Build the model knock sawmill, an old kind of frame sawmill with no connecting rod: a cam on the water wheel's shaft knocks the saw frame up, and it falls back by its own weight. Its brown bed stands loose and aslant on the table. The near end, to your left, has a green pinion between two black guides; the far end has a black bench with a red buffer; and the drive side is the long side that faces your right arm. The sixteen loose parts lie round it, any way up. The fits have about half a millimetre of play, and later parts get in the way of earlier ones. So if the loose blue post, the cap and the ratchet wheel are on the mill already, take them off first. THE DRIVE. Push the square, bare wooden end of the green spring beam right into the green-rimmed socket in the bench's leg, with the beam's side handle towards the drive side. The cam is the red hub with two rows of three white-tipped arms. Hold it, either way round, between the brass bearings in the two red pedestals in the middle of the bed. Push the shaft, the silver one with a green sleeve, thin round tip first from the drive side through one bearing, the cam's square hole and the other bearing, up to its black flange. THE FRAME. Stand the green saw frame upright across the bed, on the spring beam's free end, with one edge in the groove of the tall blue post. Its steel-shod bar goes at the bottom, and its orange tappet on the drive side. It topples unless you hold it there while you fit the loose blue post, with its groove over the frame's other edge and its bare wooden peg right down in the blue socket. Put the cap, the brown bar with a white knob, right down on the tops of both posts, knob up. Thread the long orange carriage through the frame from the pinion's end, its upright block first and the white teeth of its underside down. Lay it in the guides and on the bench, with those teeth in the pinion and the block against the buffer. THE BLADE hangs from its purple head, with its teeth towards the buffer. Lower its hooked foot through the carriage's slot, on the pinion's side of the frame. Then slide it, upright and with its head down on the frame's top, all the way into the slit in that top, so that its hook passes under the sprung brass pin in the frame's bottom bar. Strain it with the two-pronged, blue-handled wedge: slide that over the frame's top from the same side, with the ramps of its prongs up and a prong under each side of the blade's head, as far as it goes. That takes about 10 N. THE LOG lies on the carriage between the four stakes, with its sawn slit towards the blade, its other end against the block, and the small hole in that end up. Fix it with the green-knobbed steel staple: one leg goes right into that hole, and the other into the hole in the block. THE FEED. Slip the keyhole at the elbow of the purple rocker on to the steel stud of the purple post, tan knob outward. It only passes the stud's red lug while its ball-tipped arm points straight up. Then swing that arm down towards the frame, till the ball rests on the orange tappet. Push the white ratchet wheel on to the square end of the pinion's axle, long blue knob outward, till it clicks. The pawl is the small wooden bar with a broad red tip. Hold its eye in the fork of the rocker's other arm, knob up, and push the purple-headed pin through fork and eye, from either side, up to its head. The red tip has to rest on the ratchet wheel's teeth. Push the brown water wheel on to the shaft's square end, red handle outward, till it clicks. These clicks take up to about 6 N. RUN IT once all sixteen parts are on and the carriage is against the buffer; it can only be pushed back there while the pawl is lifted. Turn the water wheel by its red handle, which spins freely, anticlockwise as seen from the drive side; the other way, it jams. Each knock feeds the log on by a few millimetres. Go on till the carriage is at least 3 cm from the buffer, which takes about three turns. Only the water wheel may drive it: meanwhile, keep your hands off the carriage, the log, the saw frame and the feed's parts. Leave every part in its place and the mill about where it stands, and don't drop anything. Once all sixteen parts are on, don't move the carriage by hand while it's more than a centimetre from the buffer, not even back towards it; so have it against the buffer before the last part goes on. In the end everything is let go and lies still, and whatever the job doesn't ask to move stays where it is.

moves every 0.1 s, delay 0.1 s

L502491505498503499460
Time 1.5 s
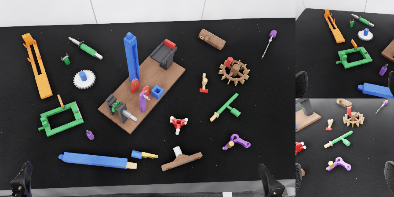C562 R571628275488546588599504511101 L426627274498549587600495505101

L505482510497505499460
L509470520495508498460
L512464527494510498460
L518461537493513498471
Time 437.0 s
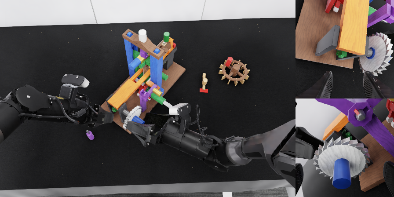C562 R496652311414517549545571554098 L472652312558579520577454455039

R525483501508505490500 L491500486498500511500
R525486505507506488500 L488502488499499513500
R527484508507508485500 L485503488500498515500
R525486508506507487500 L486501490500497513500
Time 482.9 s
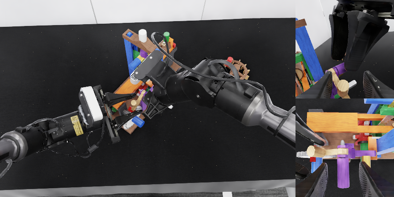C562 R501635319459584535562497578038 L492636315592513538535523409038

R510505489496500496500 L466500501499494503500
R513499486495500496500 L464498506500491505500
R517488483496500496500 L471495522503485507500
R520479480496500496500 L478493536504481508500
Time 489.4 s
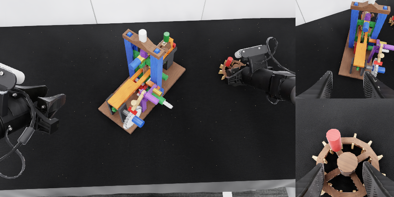C562 R569667360481570569597502525046 L455604304538564567588498453038

R503500510
R503500508
R503498506
R503497505
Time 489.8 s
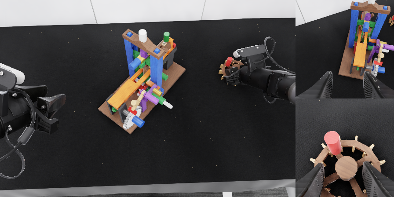C562 R569668362481570569597502525046 L455604304538564567588498453038

R503496504
R503496504
R504496504
R503497504
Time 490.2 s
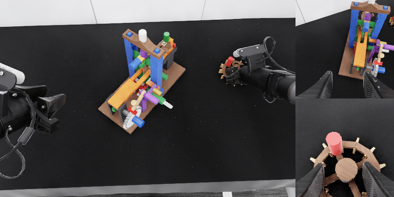C562 R569668362482570569597501525046 L455604304538564567588498453038

R502498502
hold
hold
R500500500500500500460
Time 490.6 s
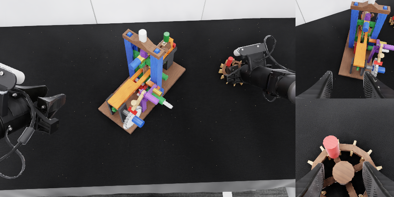C562 R570667363482570570597500524046 L455604304538564567588498453038

R500500500500499500460
R500500500500500500469
R499500500500500500478
R499500500500500500478
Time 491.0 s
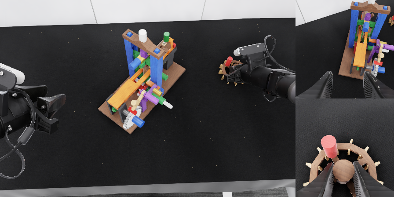C562 R570667363482570570597500524023 L455604304538564567588498453038

R500500500500500500478
R500498500
R500496500
R500494500
R500492500
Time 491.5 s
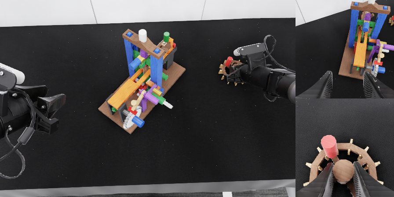C562 R570667363482570569597500524023 L455604304538564567588498453038

R500490500
R501488501
R501485501
R500482501
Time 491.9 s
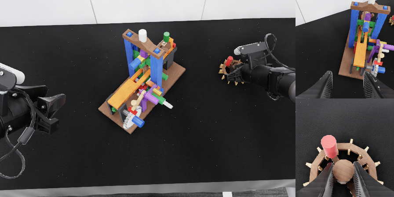C562 R570666363482570569597500524023 L455604304538564567588498453038

R497481500501504505490
R494481499500507510490
R490483498499510516490
R487484497498512519490
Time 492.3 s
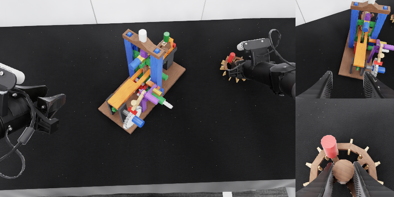C562 R569661363482570570598508517023 L455604304538564567588498453038

R485485496498512520490
R485486495498513521490
R485487494497512521490
R485490492496513522490
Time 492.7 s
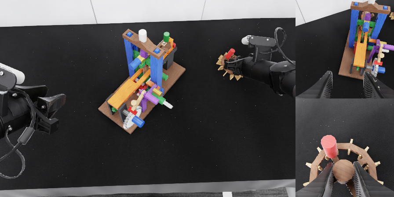C562 R566657362478567571596528503023 L455604304538564567588498453038

R484492490495513523490
R483493490494513522490
R483493489494513522490
R483493488493513522490
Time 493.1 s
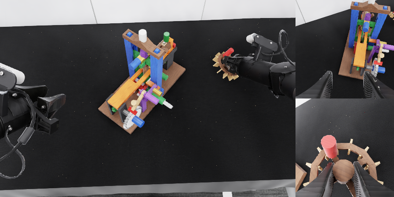C562 R562655360474566570586549485023 L455604304538564567588498453038

R484495487493512521490
R483495487492512522490
R483496486492512521490
R483496486492512521490
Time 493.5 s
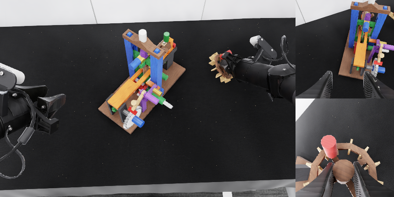C562 R558654358470566569572563471023 L455604304538564567588498453038

R483496486492512521490
R484496485491512521490
R484497485490512521490
R484497484490512521490
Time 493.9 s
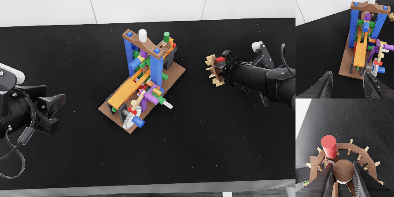C562 R554653354465566567549573453023 L455604304538564567588498453038

R484498484490512520490
R483498483490512520490
R484499483489512520490
R484499483488512520490
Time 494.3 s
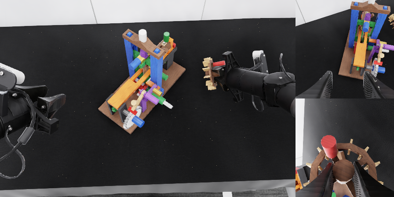C562 R550653349461566564527575439023 L455604304538564567588498453038

R484499482488512520490
R484500482488512519490
R484501481488512519490
R484501480487512519490
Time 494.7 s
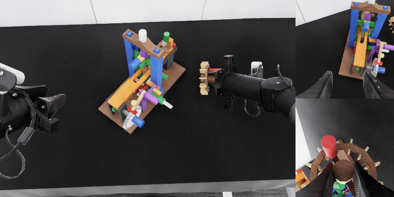C562 R546654344458567561503569427023 L455604304538564567588498453038

R485501480486512519490
R485501480486512519490
R485502479486512518490
R484503477486512517490
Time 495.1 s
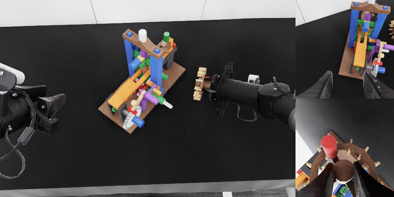C562 R542655339454568557480555419023 L455604304538564567588498453038

R484504476485512517490
R485505476484513517490
R486506476484512516490
R486507475483512515490
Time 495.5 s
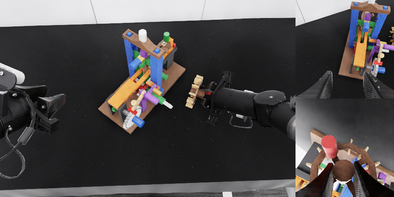C562 R538657332450569553461536415023 L455604304538564567588498453038

R487507474484511514490
R488507474485510513490
R490508475487508510490
R491507477487507509490
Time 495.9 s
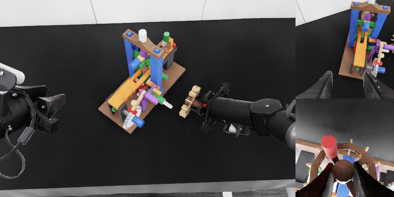C562 R534660324447571547448517416023 L455604304538564567588498453038

R492506480488506508490
R492505482490506507490
R491505483491504506490
R492505485492503505490
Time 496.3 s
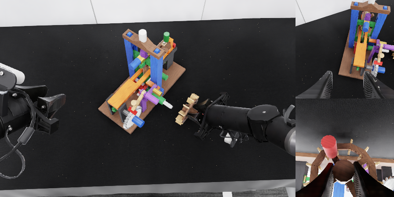C562 R532662320446572543442506418023 L455604304538564567588498453038

R491504491493503504490
R490503496495503503490
R491503498496502502490
R493502503498502501490
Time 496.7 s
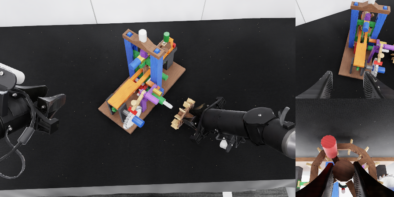C562 R529663317444573540441499419023 L455604304538564567588498453038

R494501505
R494500506
R494500506
R496501504
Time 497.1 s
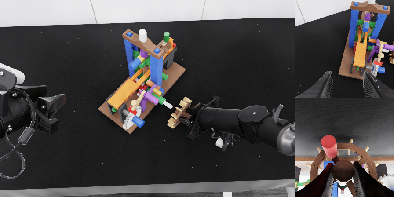C562 R527663318444573540440498420023 L455604304538564567588498453038

R498501502
hold
hold
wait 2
R498501502
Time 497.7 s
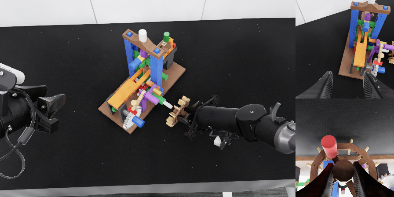C562 R526663319444573540440498420023 L455604304538564567588498453038

R496500504
R496500504
R497499503
R497500502
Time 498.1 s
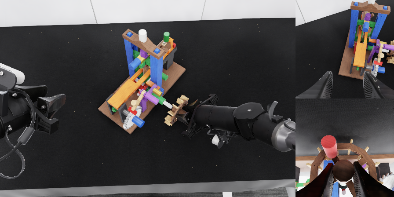C562 R525663320444573540439497421023 L455604304538564567588498453038

R498500502
hold
hold
hold
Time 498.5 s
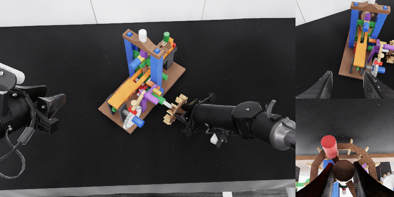C562 R524663320444573540439497421023 L455604304538564567588498453038

hold
R499500501
R497500501
R496500502
R496500503
R496500504
R495500505
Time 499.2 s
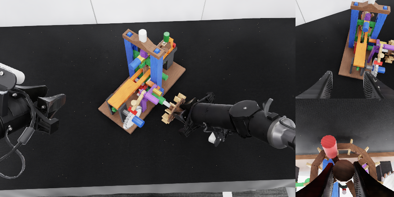C562 R523663321445573540439497421023 L455604304538564567588498453038

R495499505
R493499506
R500500500
hold
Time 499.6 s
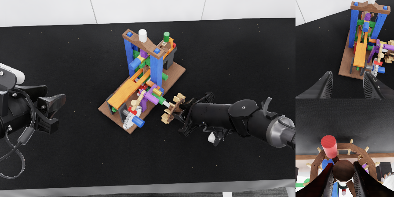C562 R523663321445573540439497421023 L455604304538564567588498453038

hold
hold
R498500503502500498490
R496499505504501497490
